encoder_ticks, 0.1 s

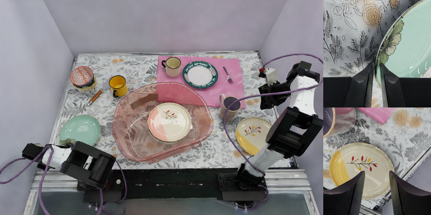R joints -29 98 85 -67 -25 -57, 311 -428 146, 35 27 -90, 52 -85 -6, 39. L joints 72 63 25 -31 25 -18, 136 454 27, 51 19 -84, 86 -13 50, 10. Camera -186 20 958, 51 2 -86, 0 -100 -2
1719,3162,3016,1281,1767,1404,39,2862,2764,2333,1700,2336,1839,10

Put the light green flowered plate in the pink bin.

1725,3276,3096,1166,1837,1269,38,2861,2763,2333,1700,2336,1838,0
